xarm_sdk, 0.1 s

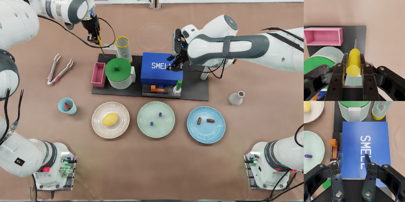R 416 -50 200, 4 54 -84, 100 -7 -1, 46. L 562 311 194, -4 0 -100, 100 -7 -4, 22. Camera -81 26 1034, 34 1 -94, 0 -100 -1
right.set_servo_cartesian([416.3, -49.6, 200.1, -179.6, -33.0, 85.6])
right.set_gripper_position(464)
left.set_servo_cartesian([562.0, 311.5, 194.3, -177.8, 0.0, 85.9])
left.set_gripper_position(216)

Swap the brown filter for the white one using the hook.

right.set_servo_cartesian([416.2, -49.8, 200.1, -179.7, -32.9, 85.6])
right.set_gripper_position(470)
left.set_servo_cartesian([561.4, 300.4, 194.1, -177.8, 0.1, 85.7])
left.set_gripper_position(2)
